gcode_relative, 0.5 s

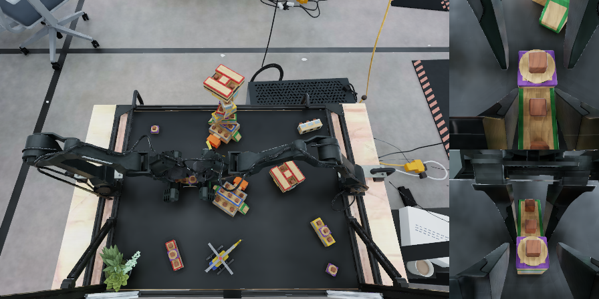R 18 133 55, 1 76 -64, 100 -1 0, 45. L 18 166 28, -1 -63 -77, -100 1 0, 31. Camera -295 17 1010, 41 0 -91, 0 -100 0

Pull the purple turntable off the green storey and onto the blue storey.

T1 G91 G1 X0.1 Y2.6 Z-7.4 A0.0 B0.0 C0.0 S45.7
T2 G91 G1 X0.0 Y0.0 Z0.0 A0.0 B0.0 C0.0 S0.0
